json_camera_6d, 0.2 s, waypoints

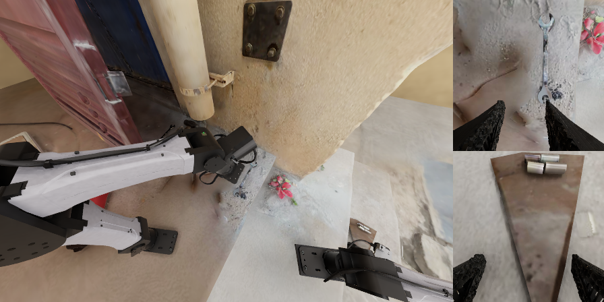R 669 502 636, 36 4 93, 83 44 -34, 93. L 18 77 478, 23 29 93, 84 42 -34, 46. Camera 865, -5 -58 -81
{"right": {"position": [0.669, 0.502, 0.636], "rotation": [0.424, -0.896, -0.129, 0.832, 0.442, -0.336], "gripper": 0.093}, "left": {"position": [0.018, 0.077, 0.478], "rotation": [0.492, -0.857, 0.151, 0.840, 0.422, -0.341], "gripper": 0.046}}

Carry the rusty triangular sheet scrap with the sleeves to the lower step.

{"right": {"position": [0.667, 0.470, 0.574], "rotation": [0.376, -0.913, -0.156, 0.850, 0.407, -0.333], "gripper": 0.094}, "left": {"position": [0.018, 0.077, 0.478], "rotation": [0.491, -0.858, 0.151, 0.840, 0.421, -0.341], "gripper": 0.046}}
